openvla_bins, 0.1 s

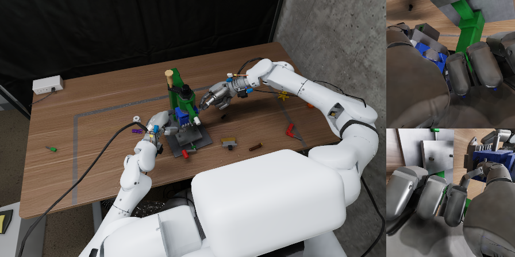R 42 -84 1006, -56 82 -11, 25 4 -97, 26, tips -62 -145 232, -58 -179 232, -30 -144 134, -9 -147 131, 10 -154 122. L -49 -19 1010, 60 18 78, -44 -74 51, 56, tips -67 136 225, -68 208 227, -30 153 127, -9 155 124, 10 161 115. Camera 993, 0 -54 -84

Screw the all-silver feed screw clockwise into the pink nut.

130 127 129 128 129 129 76 128 128 128 128 128 128 128 128 128 128 128 128 128 128 128 128 128 128 128 128 128 35 128 128 128 128 128 128 128 128 128 128 128 128 128 128 128
